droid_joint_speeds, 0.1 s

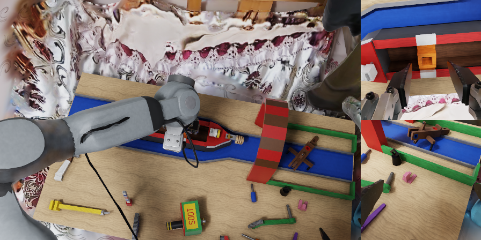R joints -114 79 73 134 19 -29 -42, 301 -326 233, 79 23 -57, 27 -96 -1, 100. L joints -41 -66 91 -87 21 -30 51, 555 65 210, 25 -5 -97, 18 98 0, 44. Camera 106 59 1290, 40 1 -92, 3 -100 0

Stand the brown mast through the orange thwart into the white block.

[0.00, 0.00, 0.00, 0.00, 0.00, 0.00, 0.00, 0.00, 0.01, -0.01, 0.00, 0.02, 0.00, 0.00, 0.00, 0.57]
